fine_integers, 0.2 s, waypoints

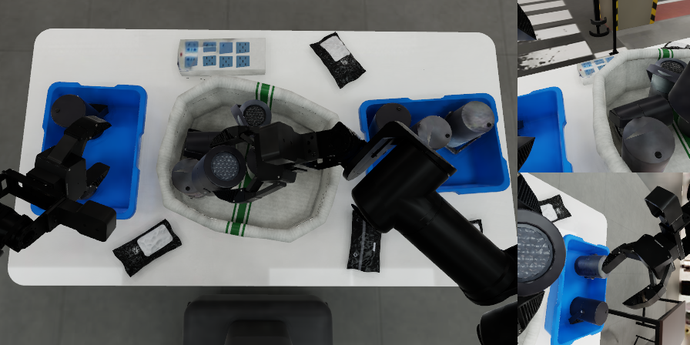R 412 80 252, -9 88 -47, 99 11 2, 76. L 470 279 223, 66 -31 -68, -63 27 -73, 94. Camera 300 8 874, 17 -1 -99, 1 -100 1
41247,8033,25173,-14565,-16398,-8914,7568,47013,27912,22295,-13968,21311,-9389,9434

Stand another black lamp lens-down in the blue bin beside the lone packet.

42378,7108,27812,-13491,-14288,-10527,3456,46616,27040,22928,-13832,21149,-10218,9414
